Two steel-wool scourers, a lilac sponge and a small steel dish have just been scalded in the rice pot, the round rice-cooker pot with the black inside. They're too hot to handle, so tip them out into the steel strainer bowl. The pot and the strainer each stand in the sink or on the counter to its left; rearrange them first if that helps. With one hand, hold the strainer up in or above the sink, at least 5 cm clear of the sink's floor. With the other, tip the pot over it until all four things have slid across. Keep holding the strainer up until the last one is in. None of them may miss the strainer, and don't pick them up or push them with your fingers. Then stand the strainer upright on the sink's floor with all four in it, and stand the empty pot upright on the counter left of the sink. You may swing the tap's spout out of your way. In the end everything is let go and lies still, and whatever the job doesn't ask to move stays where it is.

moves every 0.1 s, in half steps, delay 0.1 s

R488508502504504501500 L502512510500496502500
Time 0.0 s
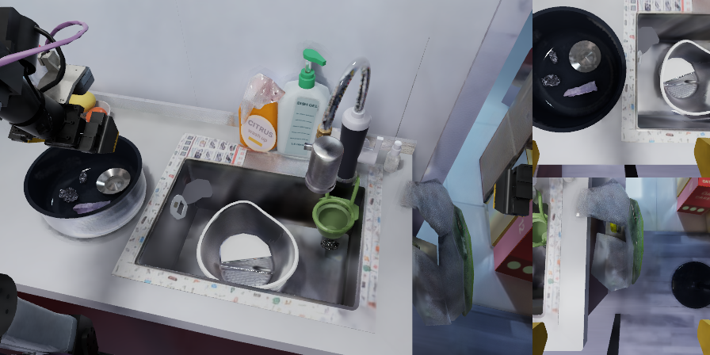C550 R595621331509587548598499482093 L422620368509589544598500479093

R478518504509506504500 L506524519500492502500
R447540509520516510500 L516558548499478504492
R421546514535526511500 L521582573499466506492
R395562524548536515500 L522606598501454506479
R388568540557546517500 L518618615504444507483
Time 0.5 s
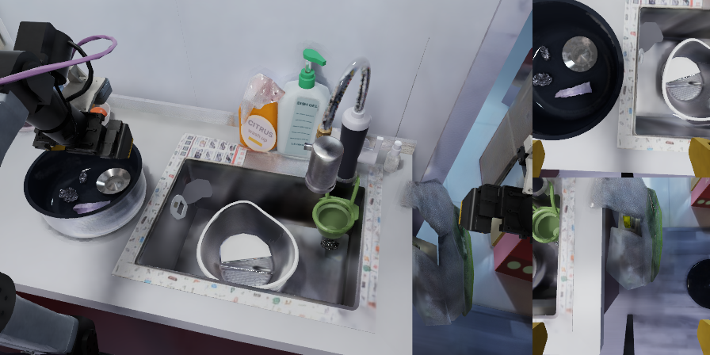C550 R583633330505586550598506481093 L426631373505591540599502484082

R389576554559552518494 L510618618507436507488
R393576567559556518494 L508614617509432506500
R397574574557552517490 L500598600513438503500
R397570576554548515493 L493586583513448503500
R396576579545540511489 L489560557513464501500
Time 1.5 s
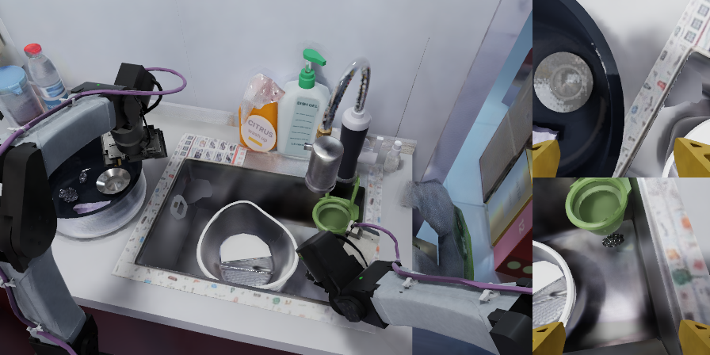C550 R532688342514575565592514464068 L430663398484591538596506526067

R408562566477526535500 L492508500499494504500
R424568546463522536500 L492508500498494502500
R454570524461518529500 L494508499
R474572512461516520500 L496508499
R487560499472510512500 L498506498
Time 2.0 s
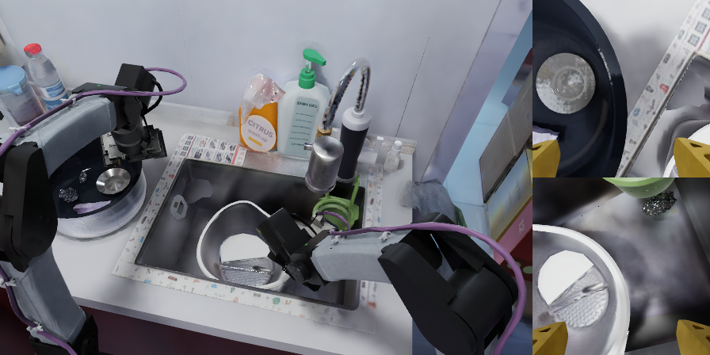C550 R514701354505585552583525451066 L429663398483591538596506528067

R493544495479508506500 L498504498
R497524496486506503500
R500510502492506502500
R505504503494504499500
R506504501494504499500
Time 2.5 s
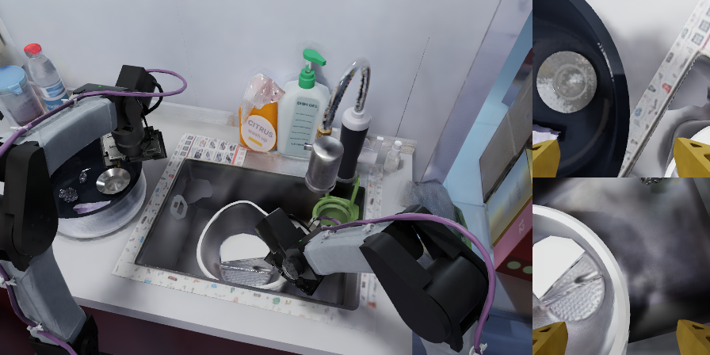C550 R512708354502590544581524447066 L429664398482591537595507529067

R506504501495504497500
R506504501495504497500
R506504501495504497500
R508506498
R508506498
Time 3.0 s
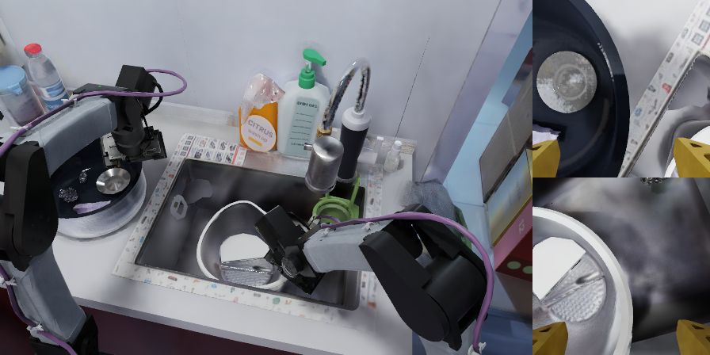C550 R512708354503590543581524446066 L429664398482591537595507529067

R504502497
R500500500
hold
R496498503
hold
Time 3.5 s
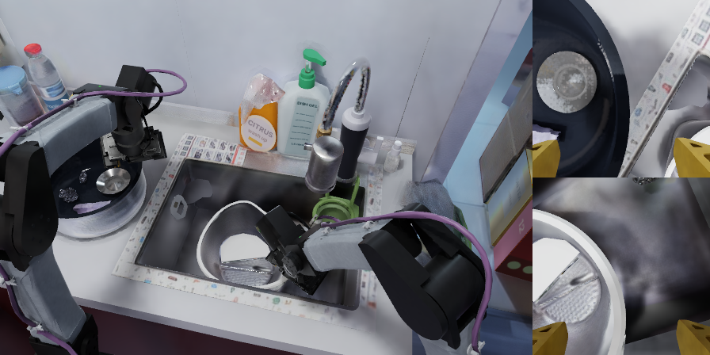C550 R513708354504591542580522445066 L429664398482591537595507529067

hold
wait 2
R498510502 L499508504
R496518503 L498518509
R493536507 L493536516
R490548512 L490550522
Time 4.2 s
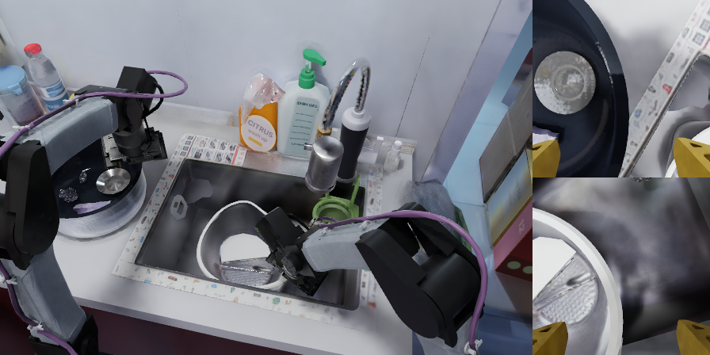C550 R513711353505591540581520444066 L429666398482591537595507529067

R484552522505500505500 L486556530
R481552524507500505500 L485556536
R479538527509500506500 L488542533
R481526526509500506500 L494528530506504499500
R484508522509500506460 L498510521506504499460
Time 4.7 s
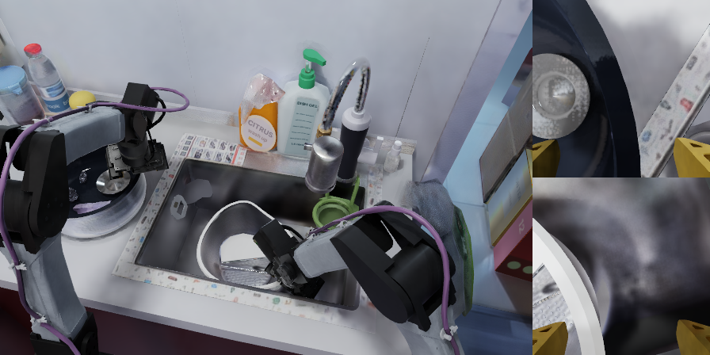C550 R512722354507592538581517444066 L426678402481592535595509530067

R486498519507500507460 L499502515505504497460
R489494515507500505474 L498498509504502497475
R493496507505500503494 L497498505502502498494
R495498507 L499498504
R495498507 L498498502
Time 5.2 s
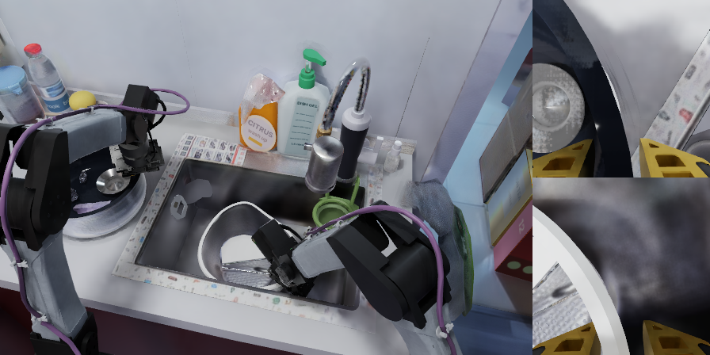C550 R511723356505591540581520444022 L426679404481591537595508530023

R497498505
hold
R500500500502500502477 L500498502500502500477
R502502500500500500477 L500498502500502500477
R504502497500500500488 L500498500500498500490
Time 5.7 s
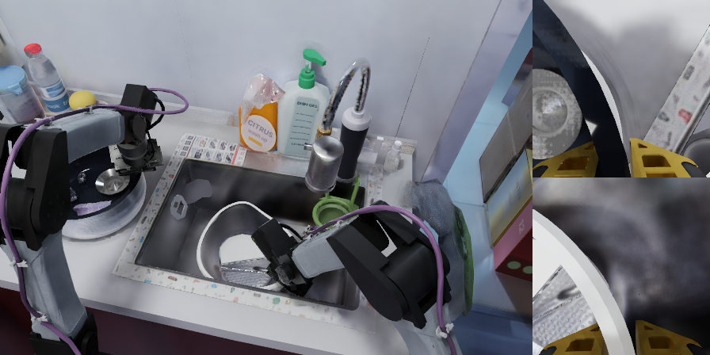C550 R510723357504591542580523444013 L426679404482591537596507528011

R503502493498498498488 L502498500500498500490
R503502493498496498488 L502498500500498500490
R498490500500498500490 L496478501503498504490
R496478509502498502490 L490456502506498507490
R488450521505498503490 L487414499512498508490
R484422532507500505490 L487370497516498509490
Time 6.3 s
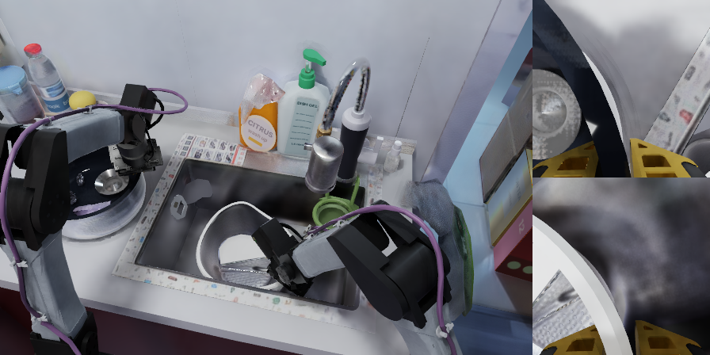C550 R510723358504590543579523444012 L426679404482591537596507528011

R474384542510502508490 L497310496527498505490
R465348548514504509490 L506256501541500500490
R449320547519508514490 L525232503551500489490
R434304546526512519490 L544236497553502481490
R421310533532522524490 L563262489552502473490
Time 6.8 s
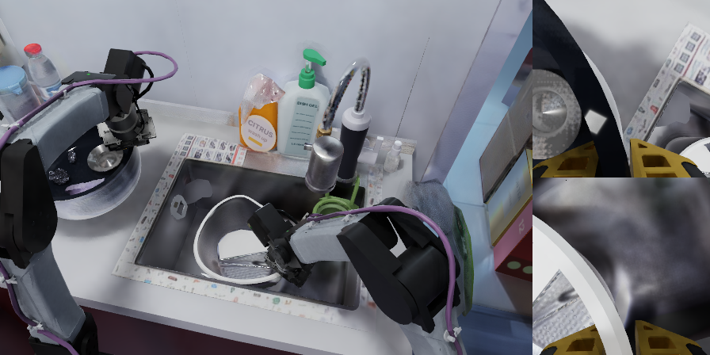C550 R509712359506592540580520443012 L429653404487587547596498529011

R415326512536530525490 L574284483550504467490
R415356495536536525490 L590298483551502461490
R422378490538540527490 L603296487556500456490
R436394497538540527490 L621298491560498453490
R447400509540540526490 L632300495563494448490
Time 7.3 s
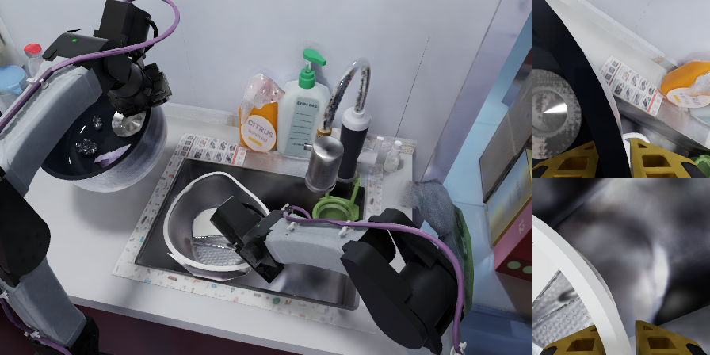C550 R494697355505588548572530437012 L447626403506578563593473525011

R460404523538536525490 L639314500562490446490
R468410531535530523490 L639322512562486444490
R476416534531524520490 L617340521558480447490
R481422535526518517490 L594358530555478448490
R481422535526514517490 L557382531546478458490
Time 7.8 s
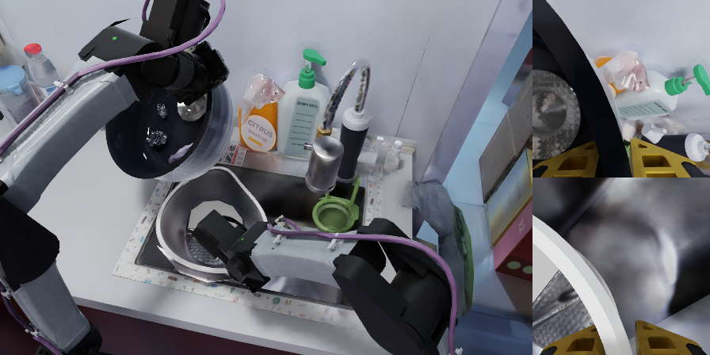C550 R490695352508584553563537432012 L477612399525563574583447517011

R479422535524512516490 L532394528542480465490
R479424535524512516490 L511396524539482473490
R479422535526510515490 L500400520536486478490
R480430531523510514490 L500406518533490483490
R486444521519506510490 L499410515532492485490
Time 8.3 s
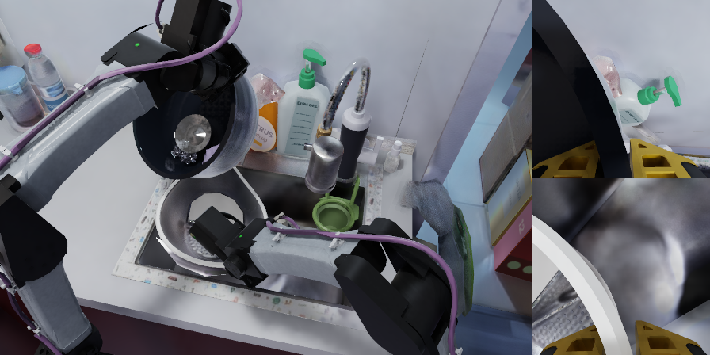C550 R489692354508582556560541431012 L483609401526556579576438520011

R487456517514504509490 L499410515532492485490
R490470510508502509490 L499410515532492485490
R493486507505500505490 L500414512530494486490
R495498503 L504420509528498486490
R498504500 L503428505524500487490
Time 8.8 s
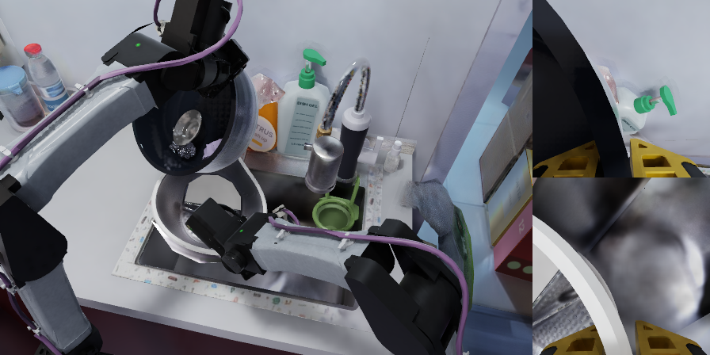C550 R487685357506578562556549433012 L482606402523552582574436519011

R500504498 L502442502518500488490
R500506498 L500454498513502493490
R500506498 L499468494507502496490
R502506498 L496478493
R502506498 L496488493
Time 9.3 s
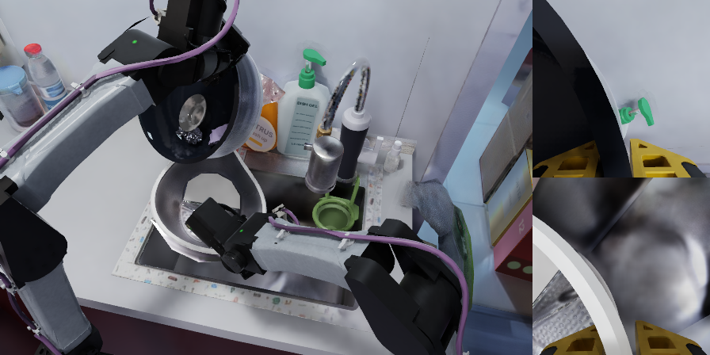C550 R487685357505578562555550433012 L483600404525544586571431514011

R502506498 L497496495
R502506498
R502506498 L502506500
R502506498 L502508500
R502506498 L502508500
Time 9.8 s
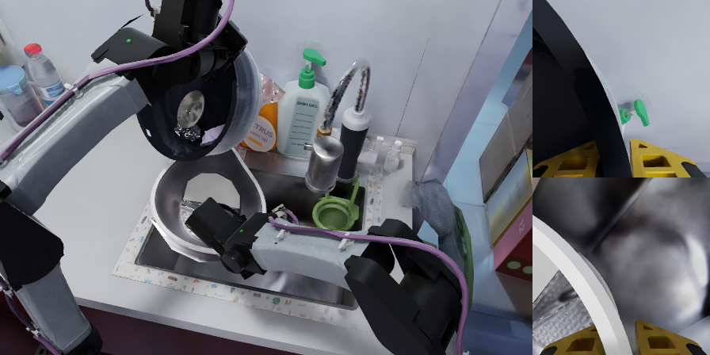C550 R487685357505578562555550433012 L483597403526542587571430513011

R502506498 L502508500
R502506498 L502508500
R502506498 L502508500
R502506498 L502508500
R502504498 L502508500
R502504498 L510500500501500494490
R502506498 L518494498504498489490
R502504498 L527480492512494471490
R502504498 L532468489521490455490
R502504498 L508462480528484437490
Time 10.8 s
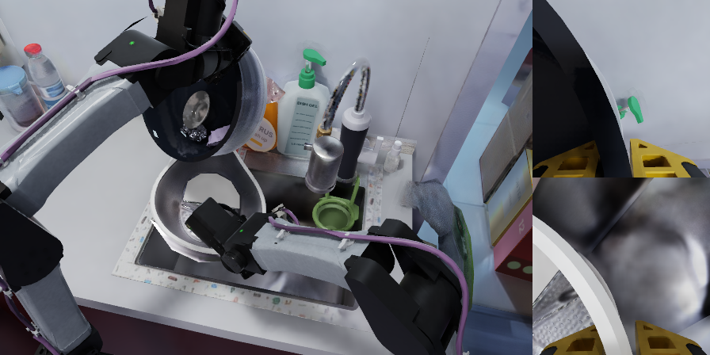C550 R487685357505578562556550433012 L486597402528539588568427511011

R502504498 L485454475532478426490
R502504498 L450450467536476419490
R502504498 L431442461537474413490
R502504498 L424446459537478413490
R502504498 L426448458535482415490
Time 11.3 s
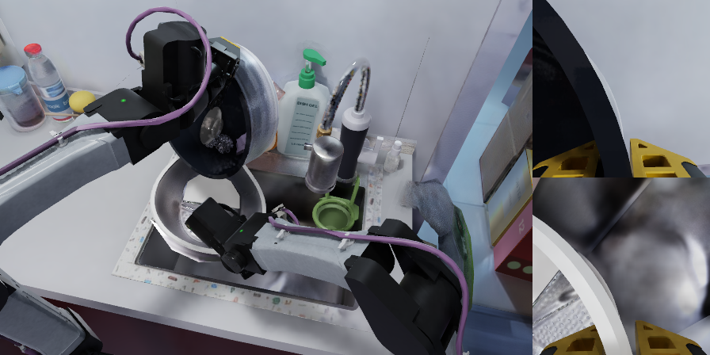C550 R487685357505578562556550433012 L480597393529517594539408505011

R502504498 L433458461532486420490
L435466462529490424490
L442476465526494429490
L444480465525496432490
L446484464525500434490
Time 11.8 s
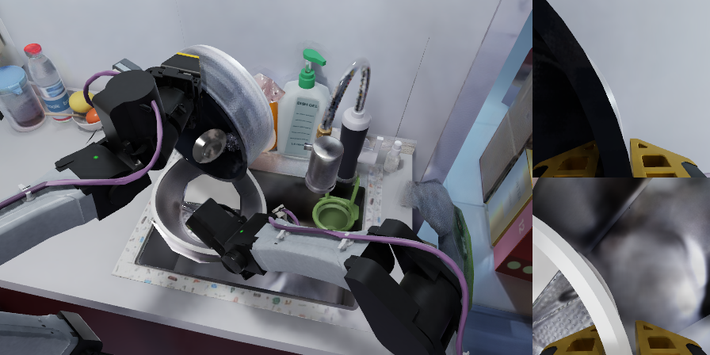C550 R487685357505578562556549433012 L468596384523494597506400493011

L446488464525500435490
L445492462525502435490
L445494462525504435490
L447498460525506435490
L446498458527508435490
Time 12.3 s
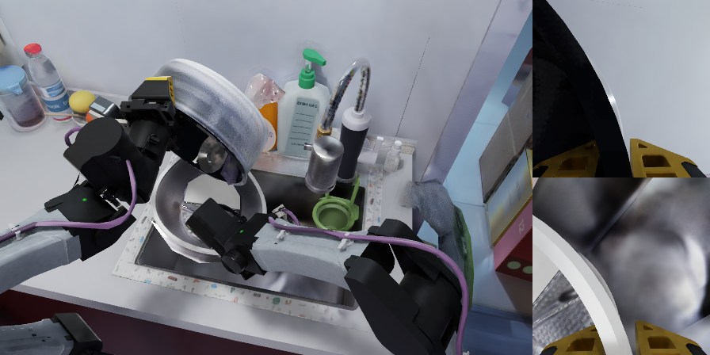C550 R487685357505578562556549433012 L458600377517481597481403484011

L450502457527510435490
L450504457530512437490
L453506459530514439490
L455506458530516439490
L466498462528516447490
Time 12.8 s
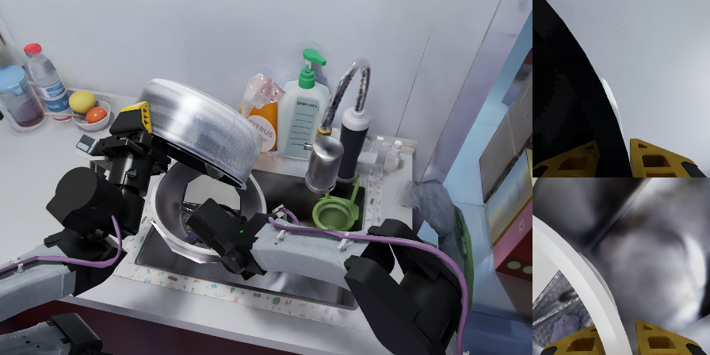C550 R487686357505578562556549433012 L450607370511468594460412475011

L475488466525516452490
L483478475522514461490
L488476480520514467490
L491482486515514472490
L496490489512514477490
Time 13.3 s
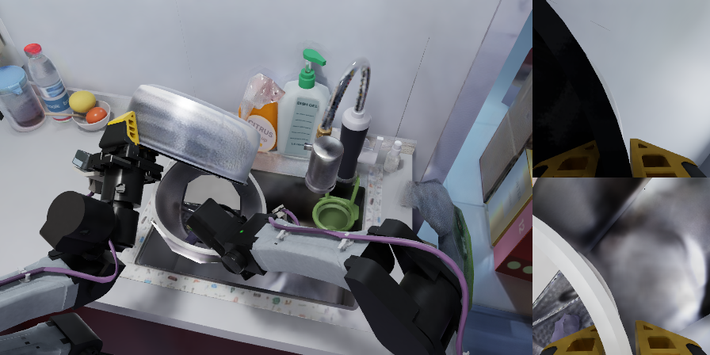C550 R487686357505578562556549433012 L446607367507459591448421468011

L498498492508512480490
L501502496507512482490
L504506499503512487490
R499496504 L509508502501510494490
R499496504 L519502512495508505490
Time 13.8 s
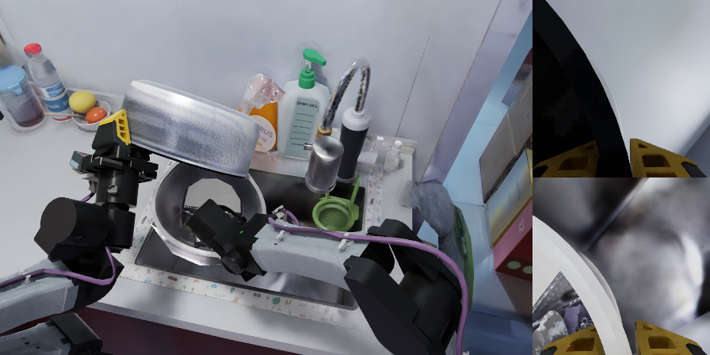C550 R487686356505579561557548433012 L444605365505454589440427466011

R499496504 L526492519491504514490
R499496504 L548468543481496535490
R499496504 L569444565470490553490
R499496504 L591428585464490573490
R499496504 L605438593459490586490
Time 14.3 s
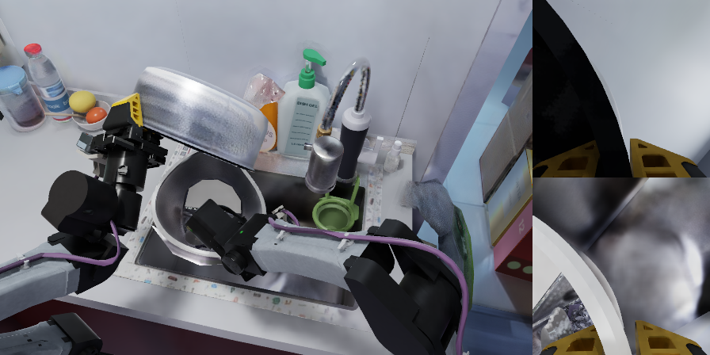C550 R487686356505579561557548433012 L450598371510461591448419471011

R499496504 L616472598453492600490
R499496504 L627502598447496611490
R499496504 L622526595445500618490
R499496504 L614534589443504620490
R499498504 L587548574441506618490
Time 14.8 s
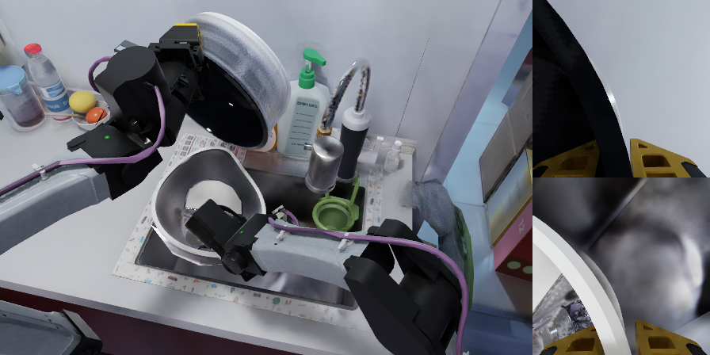C550 R487686356505579561557548433012 L473585392521490597494401491011

R499498504 L564560562437508619490
R501498506500500500490 L510596539431510621490
R506498509498498500490 L464628522428512623490
R513502514495492497490 L402664498424514624490
R520504518491486494490 L356680485423512622490
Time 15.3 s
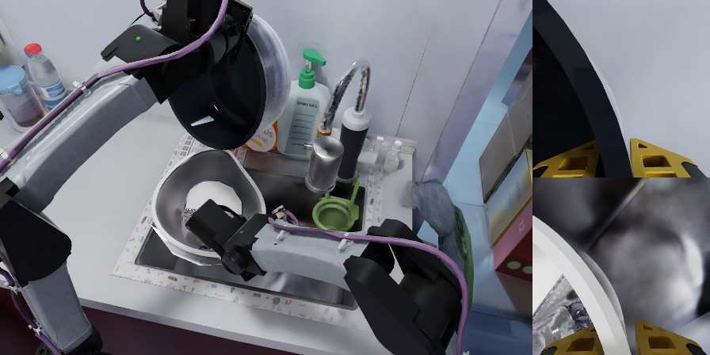C550 R487686356505579561557548433012 L485589406523532592546413518011

R534512526483478489490 L329684462425514612490
R543520530479470486490 L324674447427518603490
R545532528474466485490 L325672434427522591490
R541544522472462483490 L319656417427524582490
R535566513472460483490 L318636411431526573490
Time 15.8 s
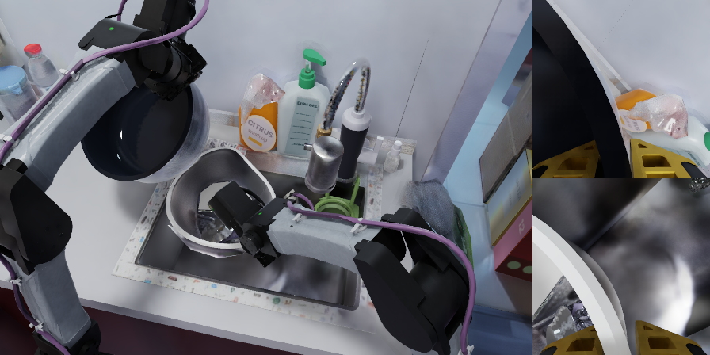C550 R496688363506582556565540435012 L456621408502572570579457543011

R529590504470460486490 L322628408433526569490
R523616493473464487490 L336634420435524562490
R521632485473468489490 L350646429434522557490
R516634478476472493490 L376652444441520549490
R508626480479476496490 L396654462448520544490
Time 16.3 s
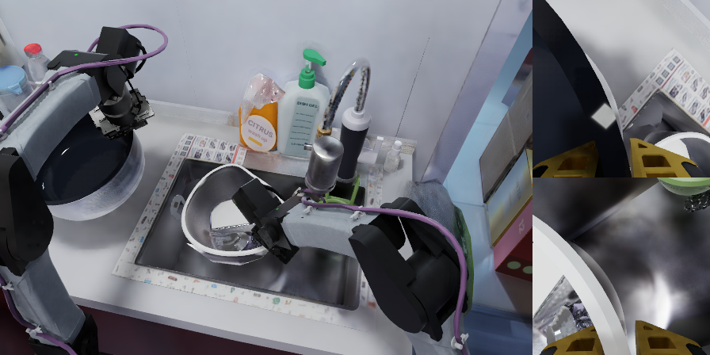C550 R503700366506587549577527442012 L427647402486588545587490547011

R501610484484482501490 L426654477453520538490
R495596487486484503490 L443652479456518534490
R495582485489488504490 L456624476463516530490
R496574482489488504490 L464602473469514529490
R500564480489490504490 L470572475475512526490
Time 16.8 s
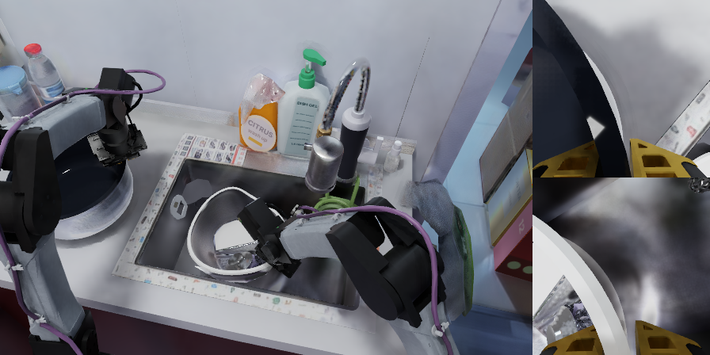C550 R504715366506588547580523445012 L418672405481591536589501545011

R502556479486490503490 L477554476478512523490
R501546477486490503490 L484532483483512518490
R501542477484490501490 L491524496490512512490
R503540477484492501526 L491524496490512512540
R505540474484492501526 L491524494491512514540
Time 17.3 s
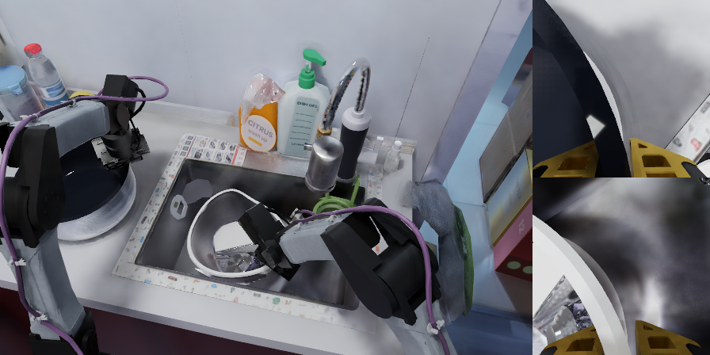C550 R504718367505588548580525446014 L418675407481590539590500544017

R506540472484492499521 L489528484484512513540
R511544465479490498500 L485542458473510516532
R515546462478492494500 L484548444464510516525
R515544462478492494500 L483552440462508516510
R517540464482494491500 L483552440462506516500
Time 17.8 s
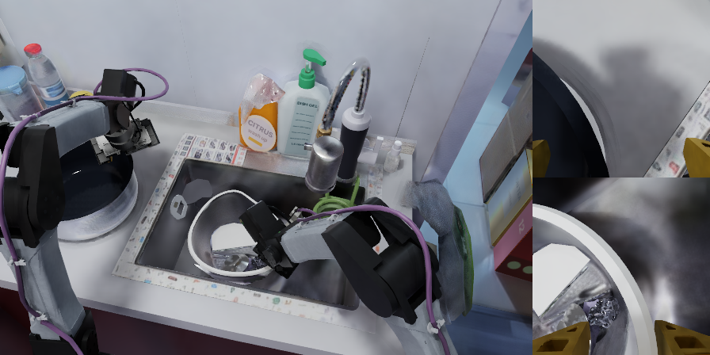C550 R502718368500587548580529447037 L419672414483586549591495541080

R518530470486496491500 L483550440464504514500
R516518478490498492500 L486540442468502511500
R510494481495498495500 L494514442473500508500
R505474483 L501494445478498504500
R501440473 L510458441484498501500
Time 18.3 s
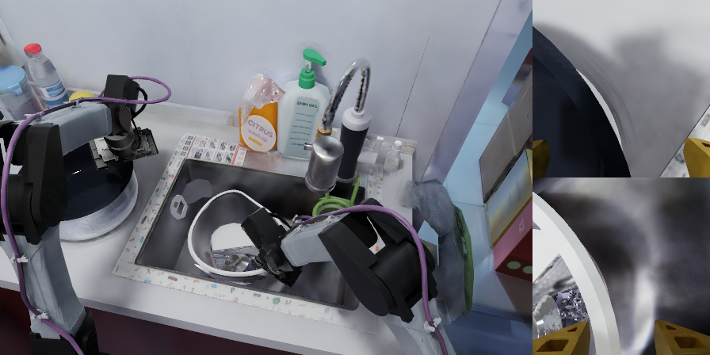C550 R504723363502591542582523447037 L417676410479589541592504539080

R498406462 L518424439490498500500
R497380456502502500514 L526388437
R487364456505502503514 L533362442
R483380467507504505524 L529372451
R492402471507506503517 L521398453
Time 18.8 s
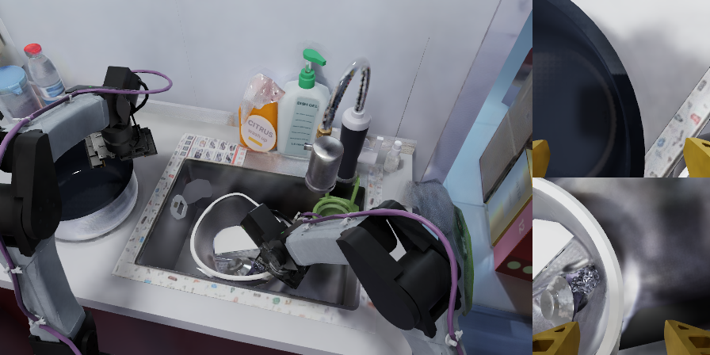C550 R505710356502592540584520449054 L420666403478590536593508537080

R498436482506506501509 L511438457496494499500
R502456489506508501500 L506462462494494499500
R500462498507508503500 L506468470495496497500
R496460503509508504500 L505464476
R493458506511506504500 L507464482501496496500
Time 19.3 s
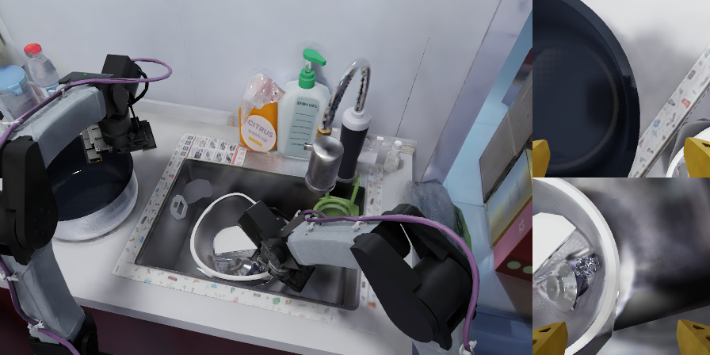C550 R505705352503592538584518448066 L421660399477591534592509537080

R491458508511506506500 L507462484504496497500
R491462508511506504500 L507466486504496497500
R495474507509504502500 L506474489
R501490504 L503486493
R503498504 L501500496
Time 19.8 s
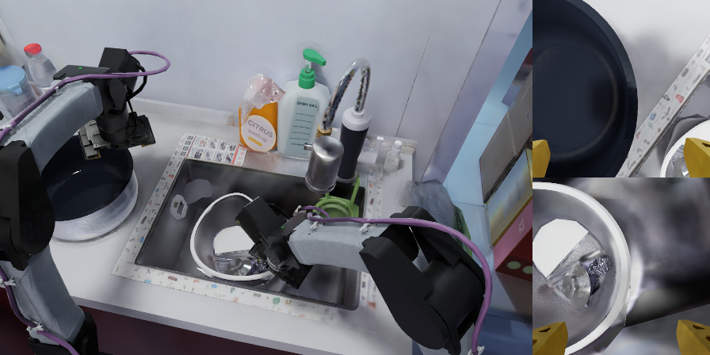C550 R504700353502591542582522447066 L422655398478591535592507539080

L500506498
L500506500
L500504502
L500504502
L500504502
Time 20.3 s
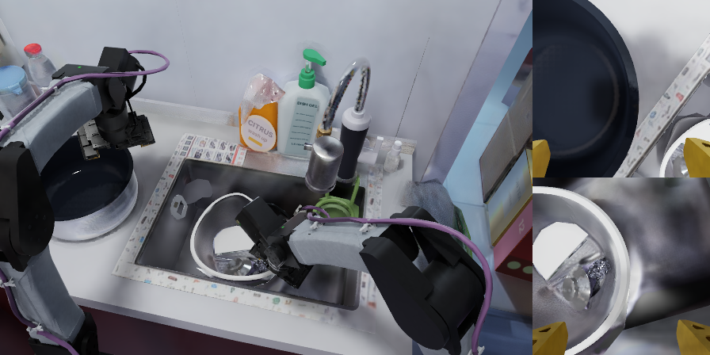C550 R504700353503591542582522447066 L422655397478591535592507539080

L500504502
L500504502
L500504502
L500504502
L500504502
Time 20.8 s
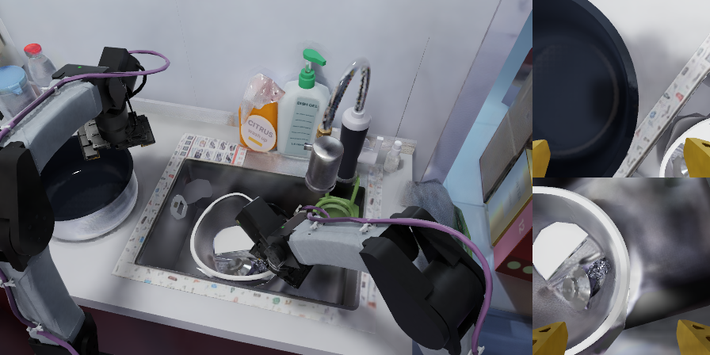C550 R504700353503591542582522447066 L422655397478591535592507539080

L500504500
L500504500
L500504502
L498504500
L498504500
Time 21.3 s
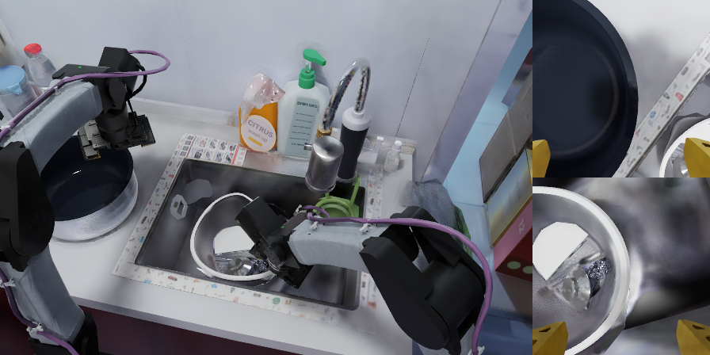C550 R504700353503591542582522447066 L422655397478591535592507539080

L498504500
L498504500
L500504500
L500504500
done
